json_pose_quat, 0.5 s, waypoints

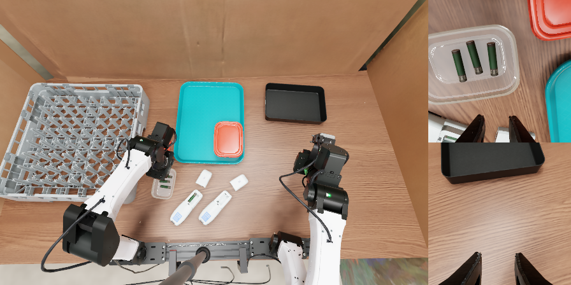R 286 -341 234, 68 -22 -70, -29 -96 2, 21. L 284 148 112, 2 -1 -100, 95 -32 2, 19. Camera 54 -33 945, 37 0 -93, -4 -100 -1
{"right": {"position": [0.286, -0.341, 0.234], "rotation": [0.065, 0.913, -0.132, 0.381], "gripper": 0.021}, "left": {"position": [0.284, 0.148, 0.112], "rotation": [0.010, 0.813, 0.582, 0.007], "gripper": 0.019}}

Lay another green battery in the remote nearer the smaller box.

{"right": {"rotation": [0.065, 0.912, -0.133, 0.381], "gripper": 0.022}, "left": {"position": [0.282, 0.151, 0.081], "rotation": [-0.007, 0.789, 0.615, -0.004], "gripper": 0.020}}
